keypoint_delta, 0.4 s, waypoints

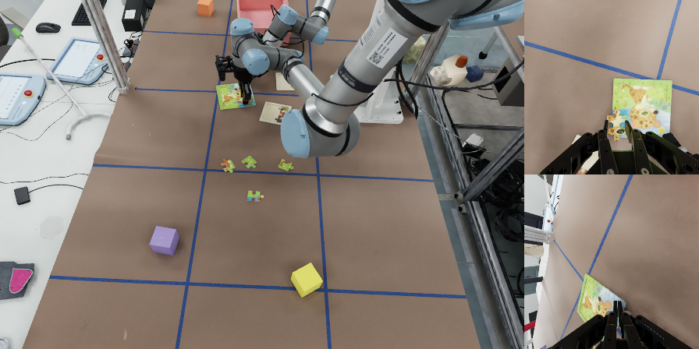R -37 998 1162, -50 82 -29, 71 58 41, 5. L -49 976 1033, 0 100 0, -24 0 97, 38. Camera 1017, 2 82 57, 100 -2 0

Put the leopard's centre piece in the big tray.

R501501501504505504498499500 L459520556502500492494501511
